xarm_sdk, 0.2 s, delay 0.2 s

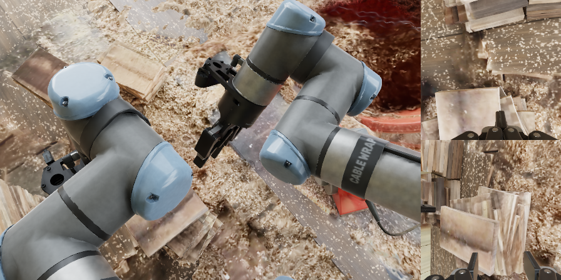R 400 274 194, -41 50 -76, 52 -57 -64, 53. L 324 432 191, -22 7 -97, 87 47 -17, 0. Camera 194 281 811, 37 -3 -93, -9 -100 0
right.set_servo_cartesian([400.2, 273.8, 193.6, -139.9, -1.5, 41.2])
right.set_gripper_position(511)
left.set_servo_cartesian([324.1, 431.8, 191.3, -170.3, -9.4, 117.0])
left.set_gripper_position(0)

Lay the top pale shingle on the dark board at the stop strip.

right.set_servo_cartesian([423.7, 269.9, 192.7, -139.5, -1.5, 39.2])
right.set_gripper_position(505)
left.set_servo_cartesian([360.4, 433.6, 191.3, -169.7, -9.6, 112.5])
